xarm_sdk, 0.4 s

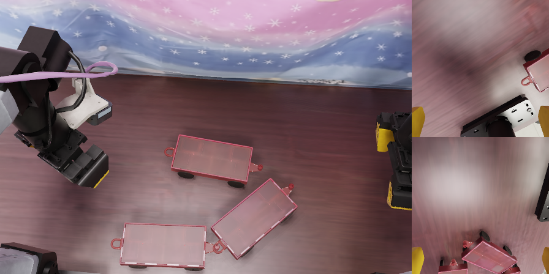R 208 -281 173, -19 10 -98, -98 -1 19, 92. L 189 230 166, -2 -12 -99, -52 -85 11, 93. Camera -79 -12 827, 44 4 -90, 9 -100 0
right.set_servo_cartesian([208.3, -280.6, 173.4, 168.8, 5.6, -90.6])
right.set_gripper_position(845)
left.set_servo_cartesian([189.1, 229.6, 165.9, 173.6, -2.4, -31.1])
left.set_gripper_position(846)

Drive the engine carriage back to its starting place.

right.set_servo_cartesian([203.5, -279.9, 174.3, 167.7, 5.8, -90.7])
right.set_gripper_position(850)
left.set_servo_cartesian([199.5, 239.7, 179.9, 174.2, -3.5, -27.3])
left.set_gripper_position(848)
